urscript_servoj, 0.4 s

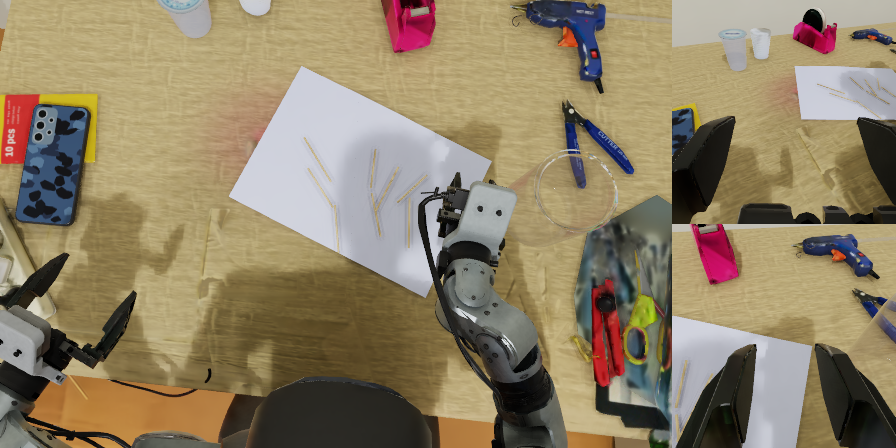R joints -28 -23 11 -30 58 50 -54, 340 -133 116, 89 -8 -46, -10 -99 -2, 36. L joints 11 19 78 -41 -23 50 -83, 157 279 182, 90 -36 -26, -37 -93 3, 82. Camera 149 32 844, 16 0 -99, 14 -99 2
servoj([-0.4875, -0.4076, 0.1980, -0.5283, 1.0188, 0.8813, -0.9442]) # right
rq_move(143) # right
servoj([0.1880, 0.3253, 1.3608, -0.7201, -0.3973, 0.8797, -1.4531]) # left
rq_move(0) # left

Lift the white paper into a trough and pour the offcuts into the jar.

servoj([-0.3805, -0.2957, 0.3197, -0.4308, 0.8334, 0.7136, -0.9870]) # right
rq_move(139) # right
